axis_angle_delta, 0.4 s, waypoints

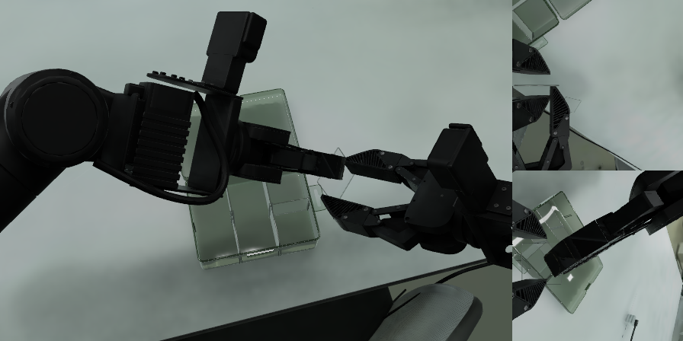R 390 -147 148, 58 58 -57, 71 -71 0, 49. L 407 -128 168, 1 -70 -71, -58 -58 57, 27. Camera 149 19 845, 37 -9 -93, -24 -97 0

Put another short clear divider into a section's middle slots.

right rotation: 0.09 0.51 0.85 0.1; gripper: 3.8
left position: -0.1 -0.2 -0.3; rotation: -0.55 0.34 -0.76 0.2; gripper: 0.0
